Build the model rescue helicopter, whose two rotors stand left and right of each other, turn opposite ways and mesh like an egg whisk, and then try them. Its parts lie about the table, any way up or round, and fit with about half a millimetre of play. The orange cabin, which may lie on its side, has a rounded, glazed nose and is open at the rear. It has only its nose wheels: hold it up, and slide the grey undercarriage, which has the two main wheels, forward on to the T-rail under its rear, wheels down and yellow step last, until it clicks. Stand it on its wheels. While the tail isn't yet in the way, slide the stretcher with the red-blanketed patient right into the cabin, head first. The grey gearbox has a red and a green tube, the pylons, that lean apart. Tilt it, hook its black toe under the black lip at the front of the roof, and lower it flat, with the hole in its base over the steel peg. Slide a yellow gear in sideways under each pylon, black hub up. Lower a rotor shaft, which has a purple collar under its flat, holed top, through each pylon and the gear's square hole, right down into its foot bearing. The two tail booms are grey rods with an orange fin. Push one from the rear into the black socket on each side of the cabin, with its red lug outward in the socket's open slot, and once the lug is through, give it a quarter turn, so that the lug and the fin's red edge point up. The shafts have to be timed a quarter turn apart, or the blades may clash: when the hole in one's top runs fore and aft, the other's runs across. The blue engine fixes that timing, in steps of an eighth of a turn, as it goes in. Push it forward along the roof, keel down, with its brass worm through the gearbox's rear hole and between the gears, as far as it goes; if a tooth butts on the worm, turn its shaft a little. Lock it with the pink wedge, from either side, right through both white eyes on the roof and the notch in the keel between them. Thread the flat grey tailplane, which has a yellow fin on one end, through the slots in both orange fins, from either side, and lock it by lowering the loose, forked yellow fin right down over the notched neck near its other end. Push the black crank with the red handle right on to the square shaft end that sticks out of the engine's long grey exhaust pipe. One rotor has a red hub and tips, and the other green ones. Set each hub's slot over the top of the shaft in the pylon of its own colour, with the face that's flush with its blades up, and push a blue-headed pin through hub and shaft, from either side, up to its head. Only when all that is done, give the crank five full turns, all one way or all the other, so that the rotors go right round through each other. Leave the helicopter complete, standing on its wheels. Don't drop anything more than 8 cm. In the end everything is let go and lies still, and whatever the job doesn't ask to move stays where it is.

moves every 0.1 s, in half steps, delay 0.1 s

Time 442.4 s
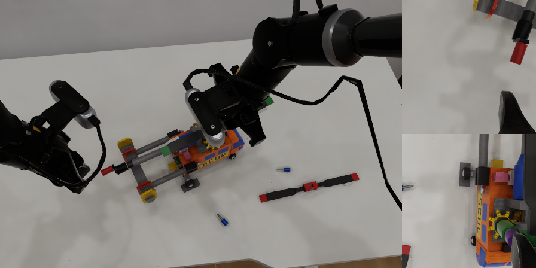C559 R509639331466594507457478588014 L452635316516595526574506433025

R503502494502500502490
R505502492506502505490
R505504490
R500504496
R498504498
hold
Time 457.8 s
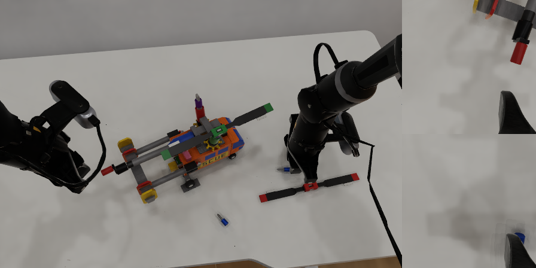C559 R551678334503600499502499400023 L452635316516595526574506433025

R500520502
R500514502
R500514502
R498516502
R498518504
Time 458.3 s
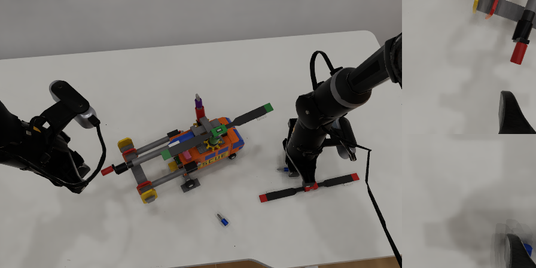C559 R551682334503600499502499400023 L452635316516595526574506433025

R500512502
R500504502
hold
hold
hold
R500500502500500500478
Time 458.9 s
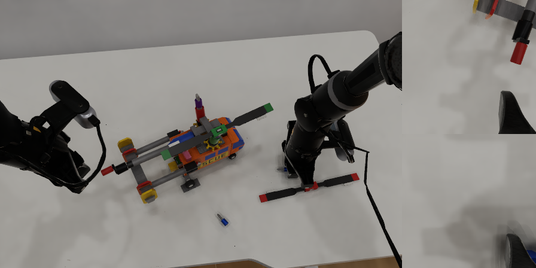C559 R551684334503600499502499400023 L452635316516595526574506433025

R500500502500500500478
R500500500500500500491
R500500498500500500494
R500500498500500500494
R500500498498500500494
R498484496
R498468496
R498450496
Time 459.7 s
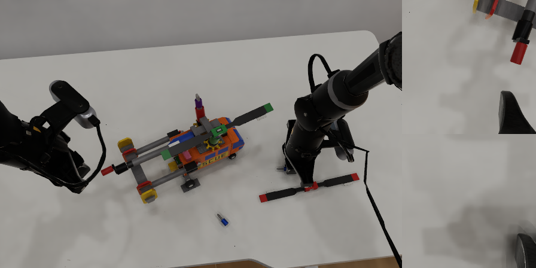C559 R550681335502600500502500400008 L452635316516595526574506433025

R499440494
R499458490
R499476488
R499490486
R499494486
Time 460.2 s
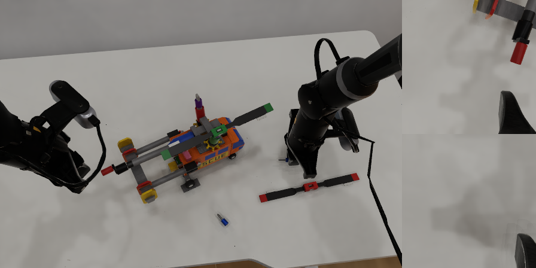C559 R550676336502600501501501400008 L452635316516595526574506433025

R499494488
R499494490
R499494492
R501496494
hold
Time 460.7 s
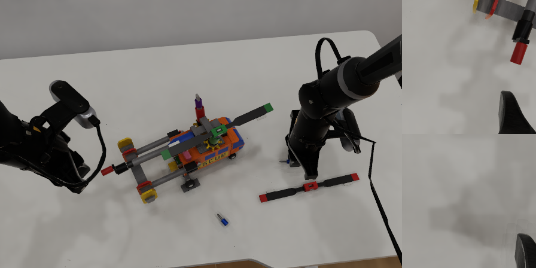C559 R551675334503600499501499400008 L452635316516595526574506433025

hold
hold
hold
R498472500500498500494 L515496495493502491500
R498444502502496500494 L529490489486506484500
R496422502502494500494 L542492486482508478500
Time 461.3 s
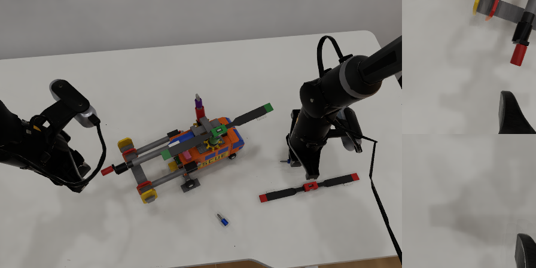C559 R551671334503600499502499400008 L453634316519595525573504432025

R494416501504490502494 L550498481477508473500
R492414499502488502494 L552504481477508473500
R494442497500490502494 L538504486482504480500
R490442501502486502494 L537500488486504478500
R483434506504480504494 L543498492486506476500
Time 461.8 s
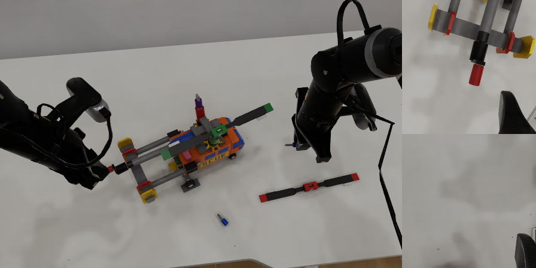C559 R549654335501600501510501400008 L463634314535593512568484428025

R479420512505474507494 L553496493485508470500
R481440512506480505494 L541496494486506476500
R476440516507474507494 L547492495487506472500
R470434517507468509494 L559488498487508467500
R472440517507470507494 L552488499489506469500
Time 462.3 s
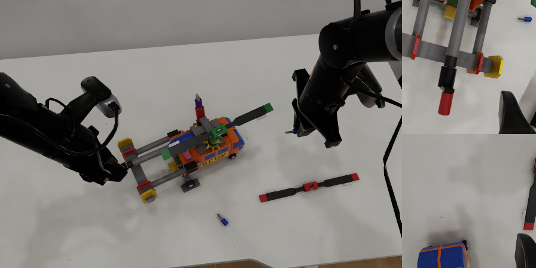C559 R545641336496600504528505404008 L472633314550586502560467427025

R468440519509466509494 L558482506492506463500
R464438518509460509494 L565478511492508457500
R458436522511454511494 L572470520495508449500
R455436523513452513494 L574466524498506445500
R455442523515452514494 L569462531502504446500
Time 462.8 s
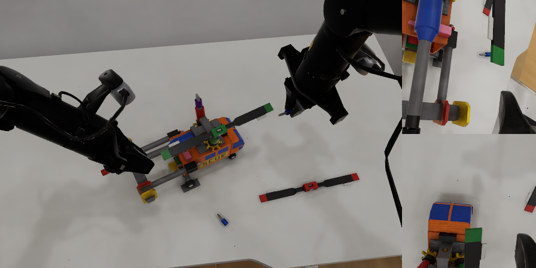C559 R537629339487599507553513416008 L485630317573569497544449426025

R456446522515452512494 L565460537506502444500
R454450521515452512494 L556468542510500447500
R454454521515452512494 L549476547514498447500
R452458521517452512494 L531484533510496463500
R452460521517452512494 L516486520504498476500
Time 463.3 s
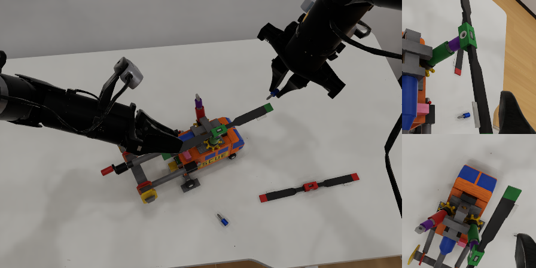C559 R528619342476597509576524440008 L494626324589545500529443423025

R452466521519452512494 L505486509501498488500
R452472521519452512494 L502488504501500492500
R452480521519452510494 L502490502501498492500
R452482521519454510494 L502490502501498492500
R452486519519454510494 L500492502
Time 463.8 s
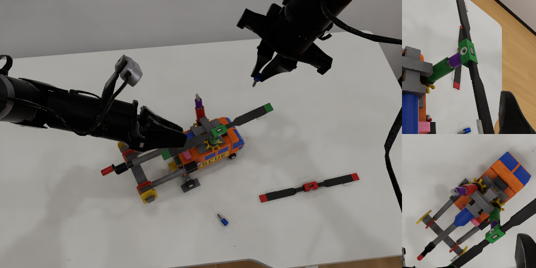C559 R519614344465593510589536471008 L494625325591542501527443422025

R452488519519454512494
R452492519521454512494
R450496521523454512494
R450502521523454512494
R448506521525456513494
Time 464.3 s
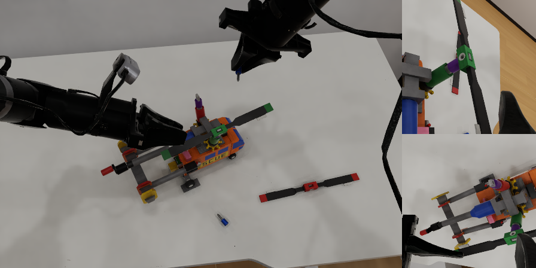C559 R510613345454589507589545506008 L494624325591541501527443423025

R448516521525456513494
R446522520527458513494
R448542521529458513494
R448560517529460515494
R462548514521474510494
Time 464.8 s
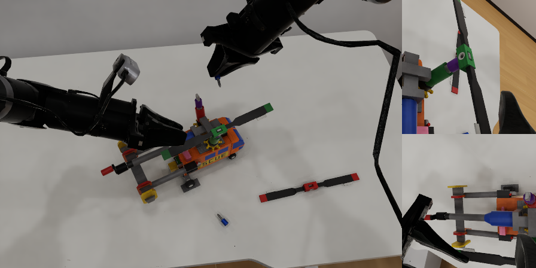C559 R501620346444583504577550539008 L494625325591541501527442423025

R477558506514484505494
R488560501510490501494
R492564499510490501494
R492560499508494501494
R494548501506496501494
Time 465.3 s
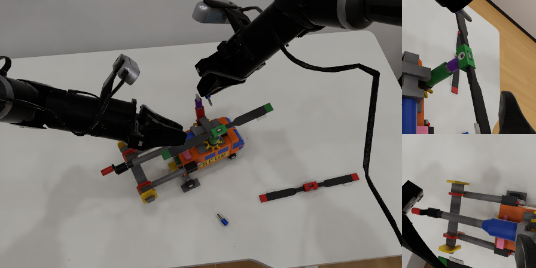C559 R500630343443582502573549548008 L494625325591541501527442423025

R498536502
R500526498
R502522498
R502520498
R502516498
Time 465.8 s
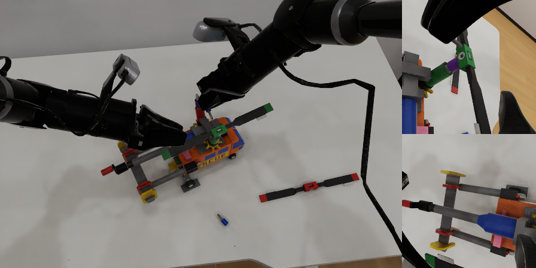C559 R500636341443582501572550549008 L494625325591541501527442423025

R502516498
R502514500504502498494
R502508504
R499502508
R497500510
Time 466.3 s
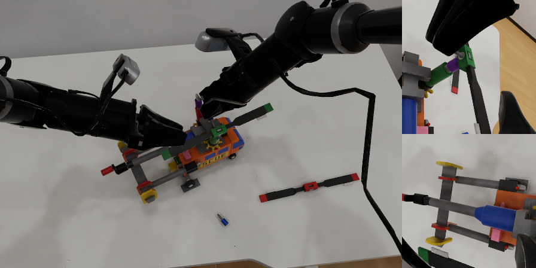C559 R501638339443582501572549549008 L494625325591541501527442423025

R497498512
R497498510
R497498510
R497498510
R497498506
R500498504
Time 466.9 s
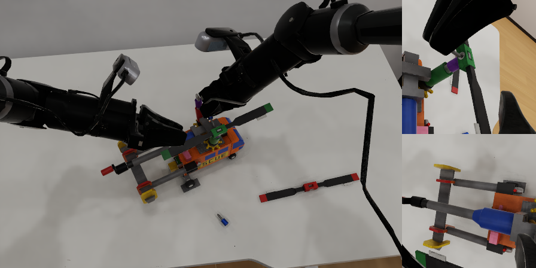C559 R501638340443582503573548549008 L494625325591541501527442423025

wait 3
R502502498498498498494
R505504494496496496494
R504504496498496496494
R507504495
R505506492
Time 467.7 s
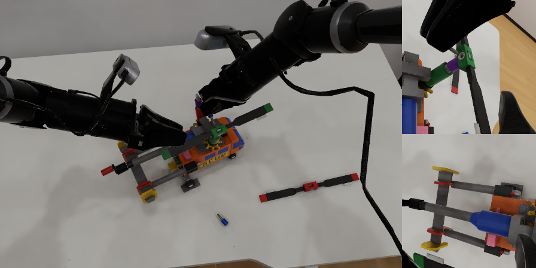C559 R501638341444583504573547550008 L494625325591541501527442423025

R503506494
R503504494
R503504494
R503504494
R501504494
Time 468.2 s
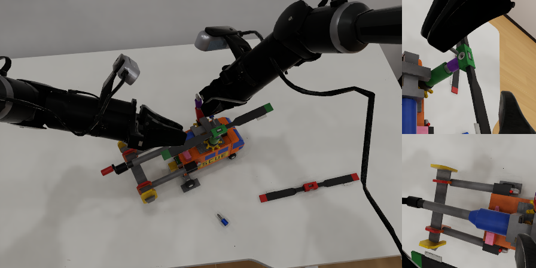C559 R501638340445583503573547550008 L494625325591541501527442423025

R500502496
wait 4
R502502498
R502502496
R505504492
R507504491
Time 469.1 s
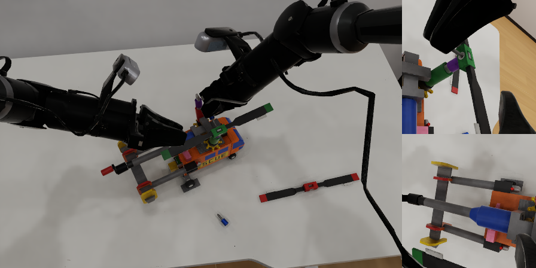C559 R502639340445583502573547550008 L494625325591541501527442423025

R505504492
R502500496
hold
hold
hold
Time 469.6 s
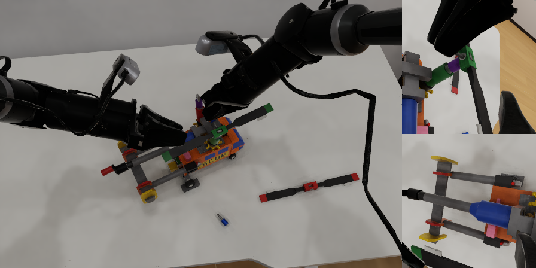C559 R502639338445584501573547550008 L494625325591541501527442423025

hold
hold
hold
hold
hold
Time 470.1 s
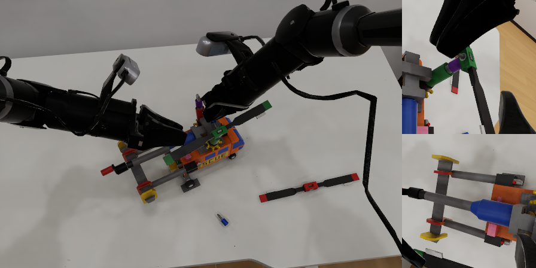C559 R502639338445583501572547550008 L494625325591541501527442423025

hold
R502500498
R502502496500498498494
R503502494500496498494
R503502494500494498494
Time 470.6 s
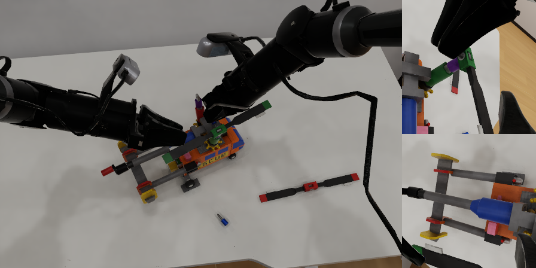C559 R502639338445583501572547550008 L494625325591541501527442423025

R505502490502494496494
R505504490502492496494
R505504490502492496494
R503502490502492496494
R505504490502492496494
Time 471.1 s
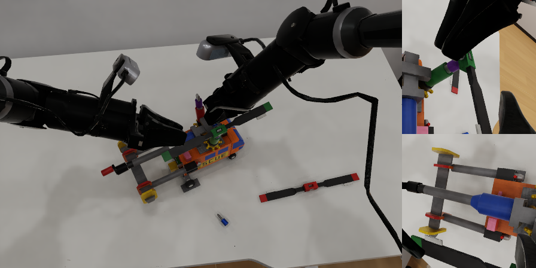C559 R503640336446584500571546553008 L494625325591541501527442423025

R505504490502492496494
R505502492502494498494
R502502496
R502502496
hold
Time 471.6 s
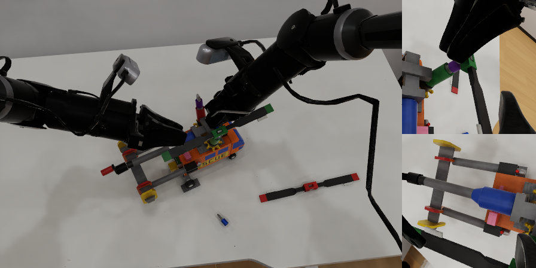C559 R504640335446584500570545555008 L494625325591541501527442423025

hold
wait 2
R502502500500500498514
R502502500500500498511
R500500500500500498507
hold
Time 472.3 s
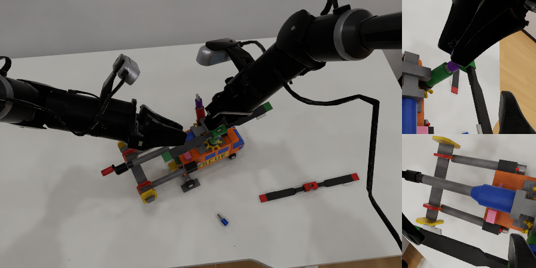C559 R504640334447585499570544556018 L494625325591541501527442423025

hold
R498498504
R510486505
R519474506
R526464505
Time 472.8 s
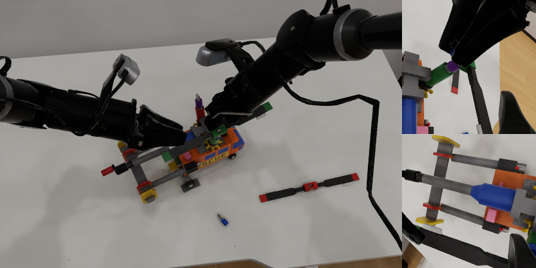C559 R504639335447585500570544556018 L494625325591541501527442423025

R528460499
R523474496
R515488495
R509498495
R507502495
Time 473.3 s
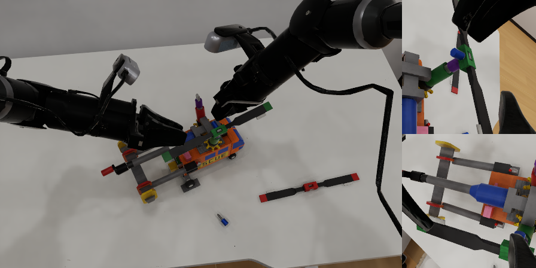C559 R507634335447585501570543556018 L494625325591541501527442423025

R505502494
R504502496
hold
hold
hold
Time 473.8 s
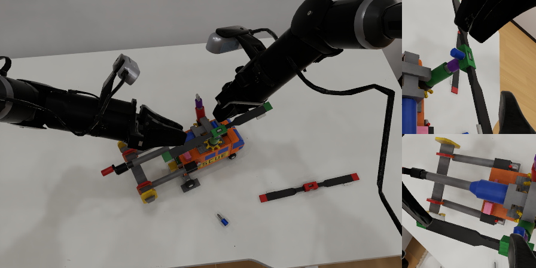C559 R508634335447585500570544556018 L494625325591541501527442423025

hold
hold
R485506510498504504491
R472512519499508506491
R472512519499508506500
R470516519499510506500
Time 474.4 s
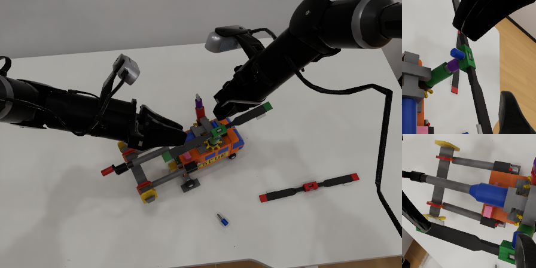C559 R506635336446584499571546554008 L494625325591541501527442423025

R470518519500508504500
R472516517502508504500
R474516513502506502500
R479516510
R481516508
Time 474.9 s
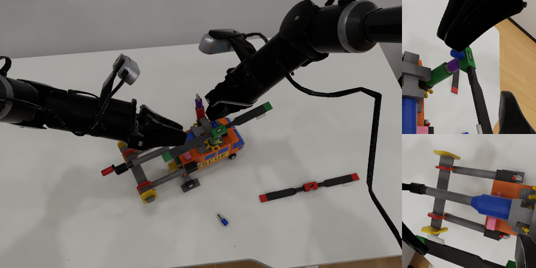C559 R503638337445584500572547551008 L494625325591541501527442423025

R485512505
R490508501
R494508497
R499508494
R496506496
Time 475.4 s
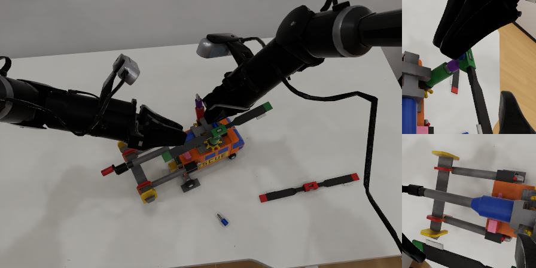C559 R503640336445584500572547550008 L494625325591541501527442423025

R494500501
R494500503
R494500501
R494500501
R494500503
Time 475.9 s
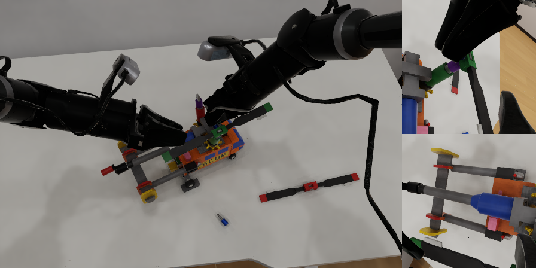C559 R503640336445583501572547550008 L494625325591541501527442423025

R494500501
R496500502
hold
hold
hold
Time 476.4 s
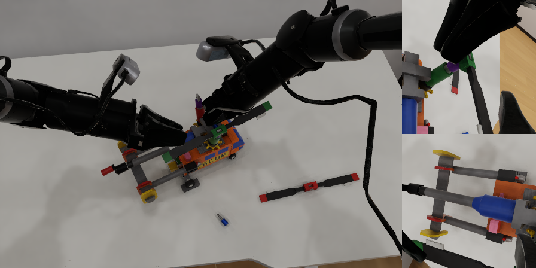C559 R502640337445583502572547551008 L494625325591541501527442423025

R495498508
R493496513
R498486516
R511482513
R524472504
R532460499
R526466501
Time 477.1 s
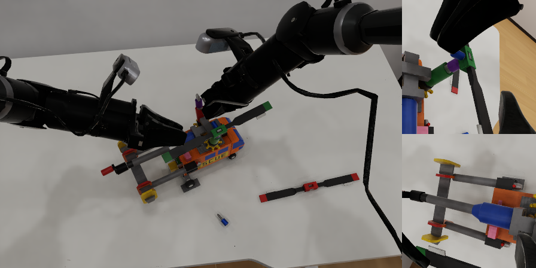C559 R503634339444583504572547551008 L494625325591541501527442423025

R518484498
R511498495
R509502493
R509502495
R509500495
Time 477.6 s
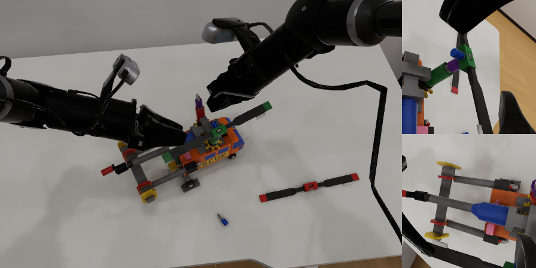C559 R504633339444583503572547551008 L494625325591541501527442423025

R508500497
R506500499
hold
hold
hold
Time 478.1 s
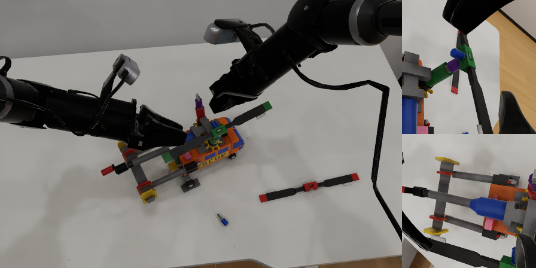C559 R505633339445583502572547551008 L494625325591541501527442423025

hold
R511484493502496496500 L498496496490496503500
R521468488505492492500 L495492491479492504500
R542480478508484481500 L493486489467486505500
R559500472511478471500 L491478489463484506500
R571526471512474465500 L487476489461482508500
R575538474512474463500 L485478486459482510500
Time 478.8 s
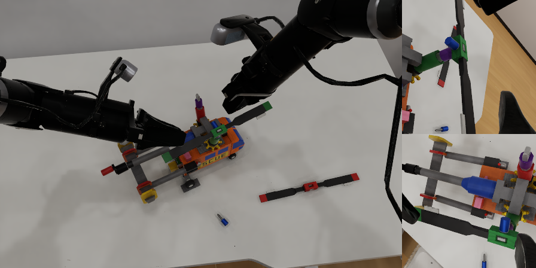C559 R517632334459591501571531563008 L493622323591542500534426443025

R573542475512472463500 L485480486459480510500
R573544479514470465500 L485482486459480510500
R572542483514468465506 L487482487459478510500
R569542489513468467506 L485482486459478510500
R567540493513464467506 L486482484459478510500
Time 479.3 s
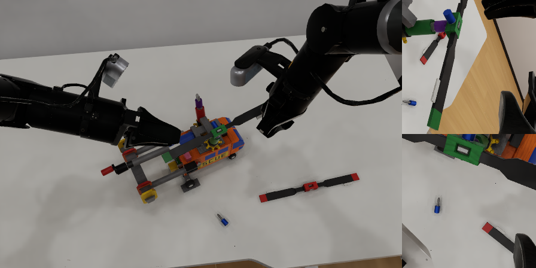C559 R534641328483599499562511578013 L490619320589545500544414474025

R565540493513462469500 L486484484461478508500
R561540494513460471500 L486484484461476508500
R559540494511460473500 L486486484461476508500
R555538494509458473506 L485486486461476510500
R551540493507456475506 L485486486461476510500
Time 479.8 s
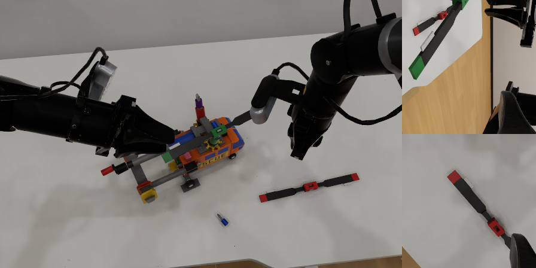C559 R549648325503600503541496591019 L488617316588548500548413508025

R547544493504454476506 L484486484461476510500
R545546493502454476500 L484486484461474508500
R541548492502452478500 L484488484461474508500
R537550492500452480500 L486488484461474508500
R533556491498452484500 L486490484463474508500
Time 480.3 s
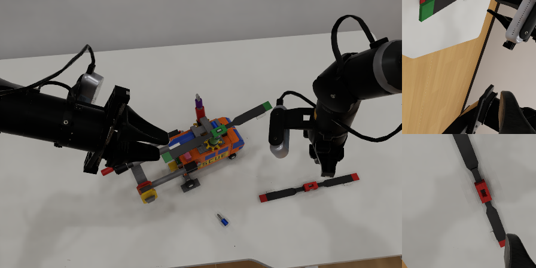C559 R561656323518598507511491599024 L485614312586551500546422541025

R531562489495452485500 L484490484463472508500
R523572490493458489500 L483492486467474509505
R513578491491464493500 L485494488471478507505
R507574493490474497500 L487496493477482508500
R503556494494482499500 L490496497485486507500
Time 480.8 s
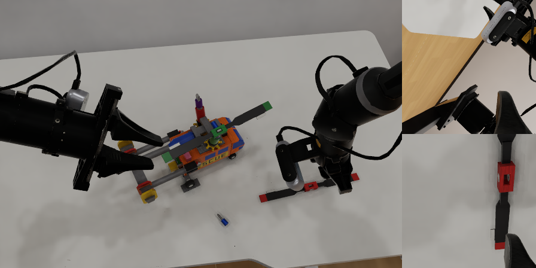C559 R566669321523597507485497599024 L483613307585553500540435565029

R498534498498490500500 L489496493481482506500
R496518502 L487494489473478507500
R494512499 L484494484467474507500
R492510499 L484494484465472506500
R492510499 L487496491477480506500
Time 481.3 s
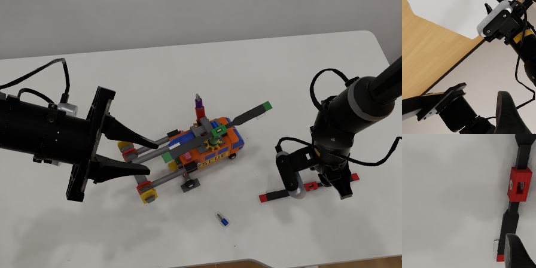C559 R567670322524597508482497598024 L482612304584554501531450581029

R492510499 L487498493479480506500
R494508499 L487498493479480506500
R496504502 L487498493479480508500
R496502504 L487498493479480508500
L487498493477478506500
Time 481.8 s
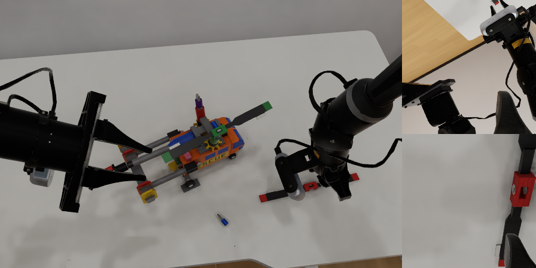C559 R566672321523597507482497598024 L480611300583556503520467592030

L487498493479478506500
L490500497487484505500
L492502501495492506500
L492502503501496506500
L493502505503498506500
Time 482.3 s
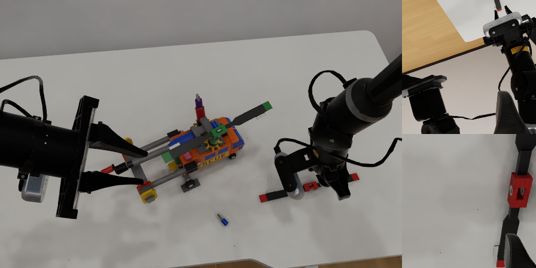C559 R566672322523597507482497598024 L479611298583556503513475596030

L493502505504498504500
L493502505504498504500
L494500503
L496500502
hold
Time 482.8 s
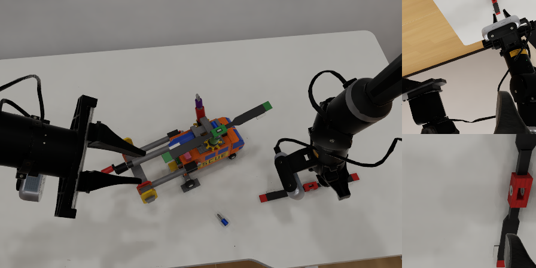C559 R566672322523597507482497598024 L478611299581558505513474596030

hold
hold
R506516501498500500508
R512530501500500500508
R512530501500500500505
R512528503500500502506
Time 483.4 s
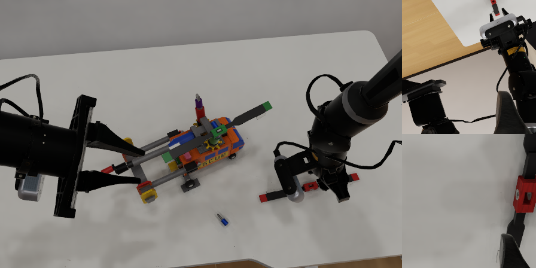C559 R567675321523597507481498598031 L478611299581558505513474596030

R512524505500500500505
R512520505
R508514505
R506510505
R506510505
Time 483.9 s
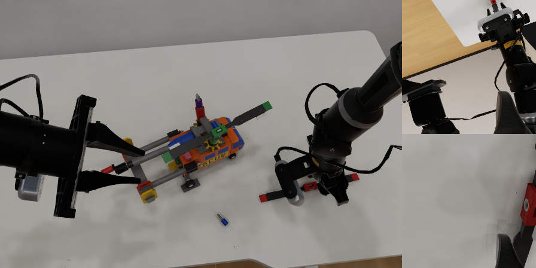C559 R568680321523597507480498598036 L478611299581558505513474596030

R506512503
R506516503
R504516502
R504512502
R504506502
